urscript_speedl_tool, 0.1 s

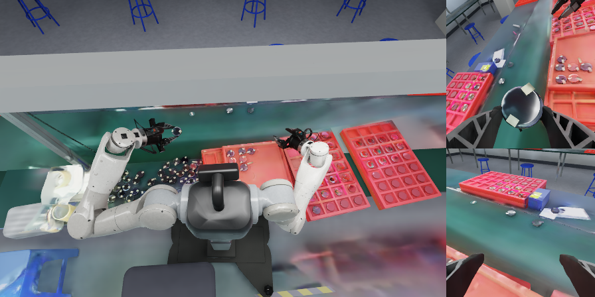R 306 1033 623, -50 46 73, 83 1 56, 82. L -222 882 542, 67 57 48, 34 35 -88, 39. Camera 1253, 0 89 46, 100 0 0

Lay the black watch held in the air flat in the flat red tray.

speedl(in_tool([0.276, -0.151, 0.189, 0.50, 0.43, -0.29]), a=5) # right
rq_move(0) # right
speedl(in_tool([0.000, 0.000, 0.000, 0.00, 0.00, 0.00]), a=5) # left
rq_move(255) # left
